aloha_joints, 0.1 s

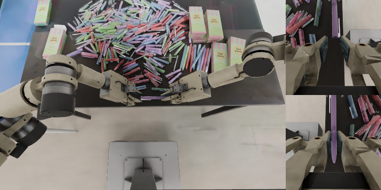R joints 18 75 142 85 -75 18 -35, 452 -91 53, -1 55 -84, 100 1 0, 10. L joints 5 99 -25 -88 -56 84 8, 452 21 56, 1 -50 -86, -100 -1 0, 24. Base. Head 0 74. Camera 305 1 592, 28 0 -96, -1 -100 0
[0.089, 1.727, -0.435, -1.538, -0.980, 1.471, 0.143, 0.32, 0.306, 1.307, 2.476, 1.480, -1.304, 0.313, -0.615, 0.14, 0.000, 0.000, 0.000, 0.001, 1.299]

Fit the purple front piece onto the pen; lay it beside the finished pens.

[0.089, 1.721, -0.439, -1.539, -0.984, 1.472, 0.147, 0.27, 0.300, 1.267, 2.482, 1.500, -1.311, 0.317, -0.639, 0.00, 0.000, 0.000, 0.000, 0.000, 1.297]
